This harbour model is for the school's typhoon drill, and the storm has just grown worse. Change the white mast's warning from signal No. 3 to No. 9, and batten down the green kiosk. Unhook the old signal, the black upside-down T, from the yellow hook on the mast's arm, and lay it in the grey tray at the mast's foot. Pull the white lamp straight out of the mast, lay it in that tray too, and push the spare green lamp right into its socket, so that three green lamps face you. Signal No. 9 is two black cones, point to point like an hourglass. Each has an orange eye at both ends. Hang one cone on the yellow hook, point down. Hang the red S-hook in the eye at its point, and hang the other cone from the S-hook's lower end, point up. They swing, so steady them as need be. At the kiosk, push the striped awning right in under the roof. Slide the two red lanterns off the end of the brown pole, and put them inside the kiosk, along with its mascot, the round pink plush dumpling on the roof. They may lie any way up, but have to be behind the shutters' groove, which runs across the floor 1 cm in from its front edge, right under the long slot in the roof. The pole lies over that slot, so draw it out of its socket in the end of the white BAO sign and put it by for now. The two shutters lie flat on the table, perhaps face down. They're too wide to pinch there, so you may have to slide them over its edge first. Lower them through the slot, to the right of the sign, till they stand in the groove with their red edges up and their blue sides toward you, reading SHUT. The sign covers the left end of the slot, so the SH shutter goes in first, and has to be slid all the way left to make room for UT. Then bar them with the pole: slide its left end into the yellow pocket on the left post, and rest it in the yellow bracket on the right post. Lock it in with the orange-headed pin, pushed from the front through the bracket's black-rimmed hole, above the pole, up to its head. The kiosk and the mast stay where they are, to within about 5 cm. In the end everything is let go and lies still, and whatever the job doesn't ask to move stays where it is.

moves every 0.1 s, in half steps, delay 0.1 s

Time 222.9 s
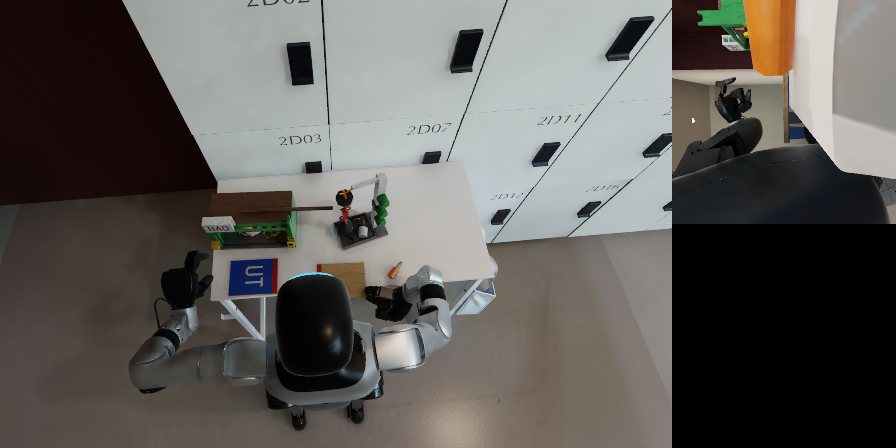C563 R514769336402501522500600499034e550726304 L413737345533561572499424565046e407698279

R484500501
R482500501
R484500503
R490498505
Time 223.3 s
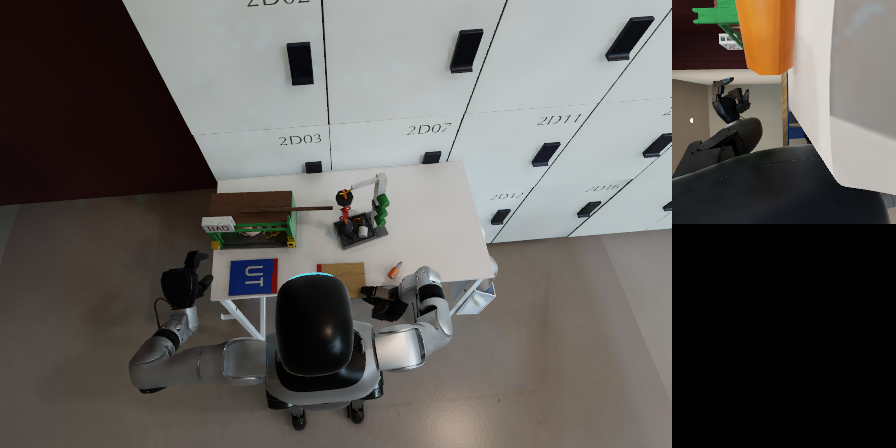C563 R511769336402501522500600498034e550725304 L413737345533561572499424565046e407698279

R496498502500500500468e506492504
R500498502500502500468e508492505
R498500500498500500481
R496500500500500500495
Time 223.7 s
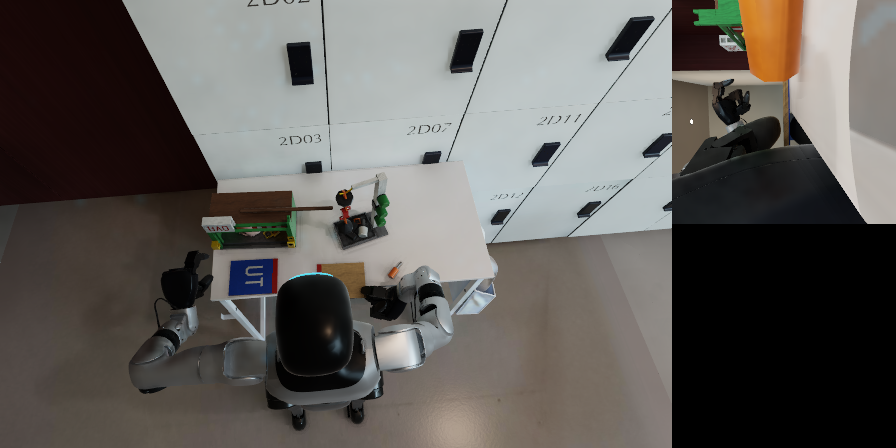C563 R511769337403501523500600498004e550725304 L413737345533561572499424565046e407698279

hold
hold
hold
hold
